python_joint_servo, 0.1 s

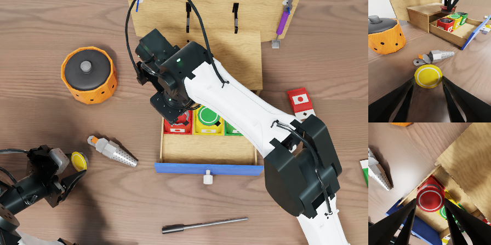R joints 43 127 112 -65 0 -2, 352 71 110, 13 11 -98, 70 -71 1, 51. L joints 49 101 33 -33 59 103, 230 302 50, 60 -62 -50, -72 -70 0, 51. Camera 11 34 915, 35 2 -94, 1 -100 -2
right.servo_j([0.758, 2.224, 1.954, -1.127, 0.003, -0.043])
right.gripper.move(0.051)
left.servo_j([0.861, 1.771, 0.576, -0.574, 1.028, 1.800])
left.gripper.move(0.051)

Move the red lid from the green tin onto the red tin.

right.servo_j([0.757, 2.252, 1.931, -1.118, 0.001, -0.026])
right.gripper.move(0.046)
left.gripper.move(0.047)
